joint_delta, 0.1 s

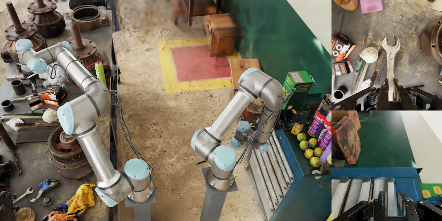R joints 30 -39 129 -90 86 -90, 430 -661 612, 56 -83 0, 0 0 100, 36. L joints 122 -63 58 -87 -82 -72, 497 727 991, -4 13 -99, -97 -24 1, 13. Camera -790 202 2138, 67 -10 -73, -15 -99 0

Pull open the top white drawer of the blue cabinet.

R500502493507500500499 L500500500500500500487
